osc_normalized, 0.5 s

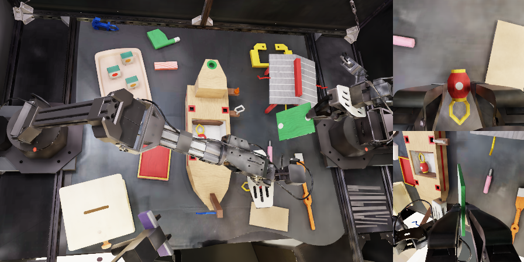R 4 -230 223, 5 53 -85, -1 -85 -53, 5. L -149 -134 45, -6 -37 -93, -100 -1 7, 27. Camera -255 197 861, 31 -18 -93, -4 -98 18

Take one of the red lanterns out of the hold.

[0.000, 0.000, 0.000, 0.000, 0.000, 0.000, 1.00, 0.001, -0.008, -0.091, 0.000, 0.000, 0.000, 1.00]
